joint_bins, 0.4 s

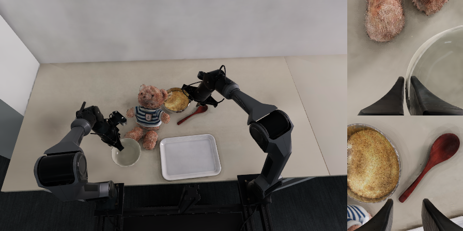R joints 30 108 -84 10 55 49, 367 -73 139, 16 21 -97, -43 -87 -26, 28. L joints 2 85 -42 -14 60 60, 198 262 98, -11 -22 -97, -73 -64 23, 5. Camera -120 47 945, 46 -3 -89, -4 -100 1

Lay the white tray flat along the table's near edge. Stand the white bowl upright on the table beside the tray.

129 133 119 125 133 133 76 94 133 138 121 110 117 0
